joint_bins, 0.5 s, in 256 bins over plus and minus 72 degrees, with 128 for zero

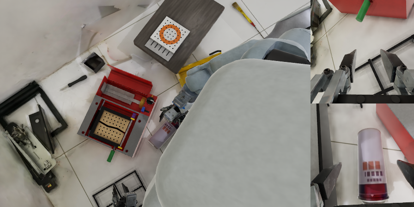R joints -82 36 -12 107 4 -14 -30, 127 -87 106, 2 62 -78, 97 -20 -13, 90. L joints 116 -50 -16 -99 20 -8 -9, 177 231 100, 69 -32 -65, -69 -55 -46, 39. Camera 113 39 1200, 11 -17 -98, -85 -53 0

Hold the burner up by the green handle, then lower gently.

128 128 128 128 128 128 128 226 106 126 144 142 174 130 114 102
